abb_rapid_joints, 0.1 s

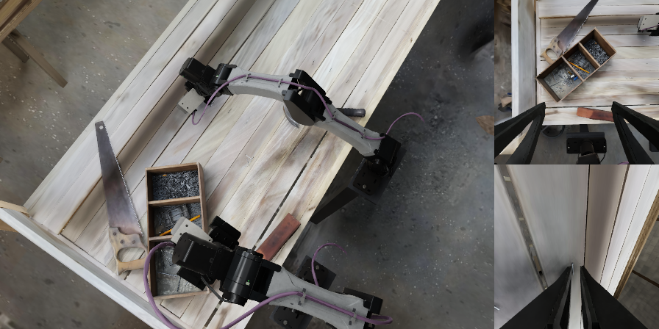R joints 10 156 134 -36 7 -82, 634 -135 16, 55 -2 -84, 84 1 55, 11. L joints 12 74 90 -78 6 11, 277 270 314, 48 -1 -88, -1 -100 0, 90. Camera 162 256 1169, 15 -22 -96, -84 -55 0
T_ROB_R: MoveAbsJ [10.3,155.9,134.3,-35.8,6.8,-81.7], vmax, fine, tool0;
T_ROB_R: g_MoveTo 11.1;
T_ROB_L: MoveAbsJ [12.1,74.4,90.4,-78.2,6.1,10.9], vmax, fine, tool0;
T_ROB_L: g_MoveTo 89.6;

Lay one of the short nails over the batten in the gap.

T_ROB_R: MoveAbsJ [10.4,154.9,133.4,-36.5,6.7,-82.1], vmax, fine, tool0;
T_ROB_R: g_MoveTo 15.1;
